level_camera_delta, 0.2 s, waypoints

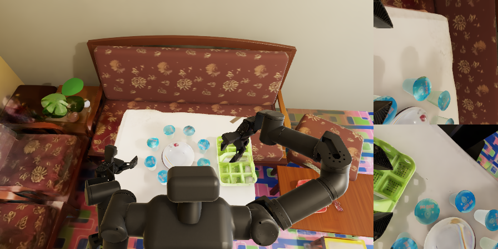R 204 1041 502, -31 93 -18, -49 1 87, 69. L -303 1082 528, 26 58 77, 95 -3 -31, 108. Camera 1232, 0 84 55, 100 0 0

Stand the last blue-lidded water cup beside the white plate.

R516488503499504502501
